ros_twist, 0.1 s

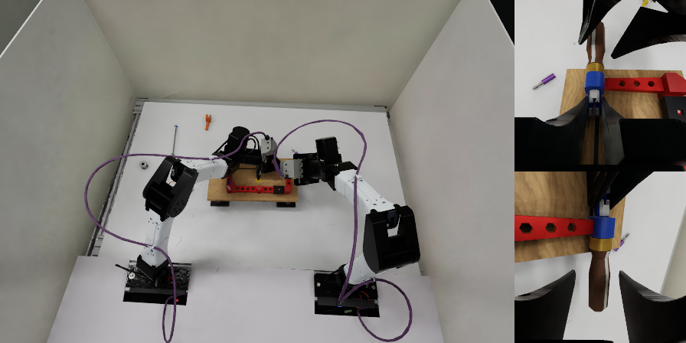R 385 -167 101, 43 50 -75, 84 8 53, 54. L 393 -84 97, 4 -97 -22, -100 -4 0, 16. Camera -108 -23 984, 47 2 -88, 5 -100 0

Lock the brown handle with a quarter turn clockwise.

right_twist: {linear: {x: -0.005, y: -0.006, z: -0.001}, angular: {x: -0.03, y: 0.01, z: 0.04}}
right_gripper: {position: 0.014}
left_twist: {linear: {x: 0.000, y: 0.000, z: 0.000}, angular: {x: 0.00, y: 0.00, z: 0.00}}
left_gripper: {position: 0.000}
